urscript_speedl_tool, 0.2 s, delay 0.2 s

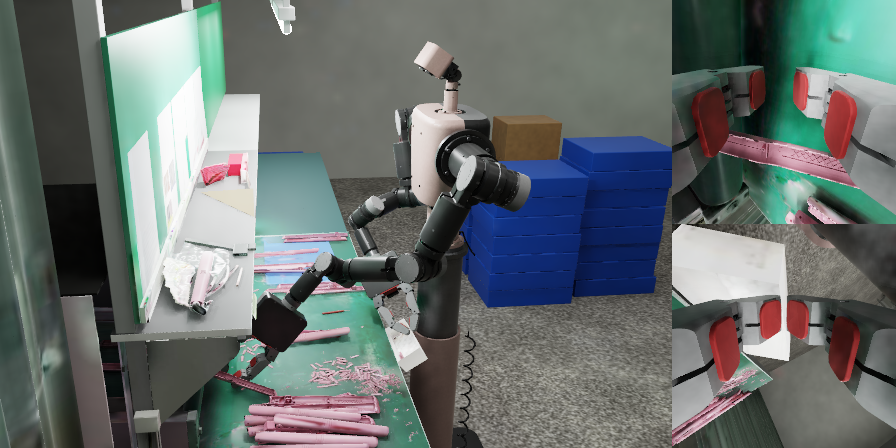R 234 1012 1782, 40 65 -65, 87 -48 6, 9. L -296 992 1498, -65 75 -16, 73 66 16, 35. Camera 1027, 0 34 94, 100 0 0

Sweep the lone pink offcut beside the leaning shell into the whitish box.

speedl(in_tool([0.000, 0.000, 0.000, 0.00, 0.00, 0.00]), a=5) # right
rq_move(234) # right
speedl(in_tool([0.005, 0.033, -0.017, -0.02, -0.06, -0.06]), a=5) # left
rq_move(171) # left
